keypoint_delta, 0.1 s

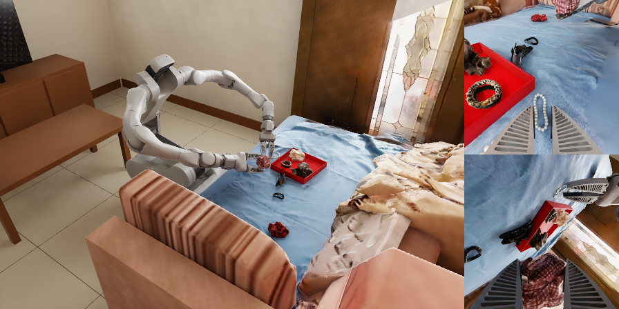R 158 1106 1527, 87 33 36, -7 -66 75, 73. L 213 1221 1745, -4 63 -78, -100 -5 2, 29. Camera 1257, 0 56 83, 100 0 0

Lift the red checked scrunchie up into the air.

R501500499499497503500503497 L499499501496499500505500500
